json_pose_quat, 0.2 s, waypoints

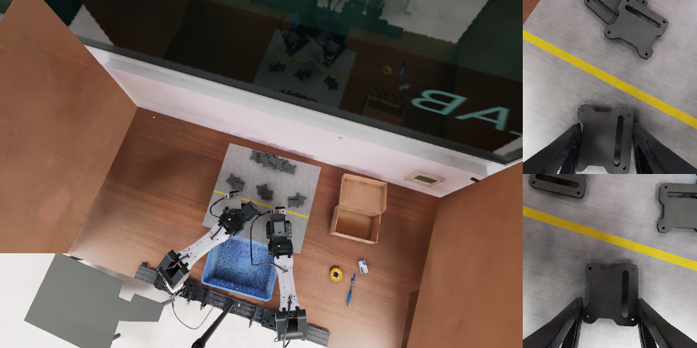R 394 -92 146, 47 13 -87, 33 -94 4, 45. L 402 105 144, 45 26 -85, 50 -87 0, 42. Camera 228 -86 1475, 25 10 -96, 31 -95 -1
{"right": {"position": [0.394, -0.092, 0.146], "rotation": [0.024, -0.953, -0.169, -0.251], "gripper": 0.045}, "left": {"position": [0.402, 0.105, 0.144], "rotation": [0.071, -0.929, -0.250, -0.264], "gripper": 0.042}}

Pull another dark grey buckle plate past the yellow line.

{"right": {"position": [0.320, -0.058, 0.166], "rotation": [0.053, -0.950, -0.129, -0.280], "gripper": 0.000}, "left": {"position": [0.325, 0.100, 0.159], "rotation": [-0.047, -0.960, 0.075, -0.267], "gripper": 0.000}}
